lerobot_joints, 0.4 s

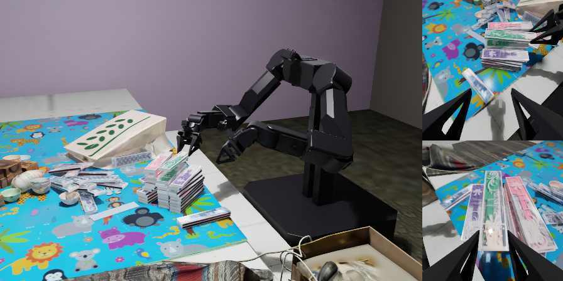R joints -43 8 36 -69 -33 18 49, 593 24 167, 53 60 -60, 75 -66 1, 48. L joints 34 -45 -23 92 59 -18 -63, 520 279 233, 57 -42 -71, -60 -80 -1, 72. Camera 1076 1686 853, -32 -88 -34, -94 34 0
{"right_j1.pos": -43.3, "right_j2.pos": 7.8, "right_j3.pos": 36.4, "right_j4.pos": -69.0, "right_j5.pos": -33.2, "right_j6.pos": 17.5, "right_j7.pos": 48.9, "right_grip.pos": 48, "left_j1.pos": 34.1, "left_j2.pos": -45.5, "left_j3.pos": -22.8, "left_j4.pos": 91.5, "left_j5.pos": 58.7, "left_j6.pos": -17.8, "left_j7.pos": -63.4, "left_grip.pos": 72}

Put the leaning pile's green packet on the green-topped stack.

{"right_j1.pos": -43.2, "right_j2.pos": 7.6, "right_j3.pos": 36.9, "right_j4.pos": -66.3, "right_j5.pos": -32.8, "right_j6.pos": 18.4, "right_j7.pos": 47.1, "right_grip.pos": 35, "left_j1.pos": 34.1, "left_j2.pos": -45.5, "left_j3.pos": -22.8, "left_j4.pos": 91.5, "left_j5.pos": 58.7, "left_j6.pos": -17.8, "left_j7.pos": -63.4, "left_grip.pos": 72}
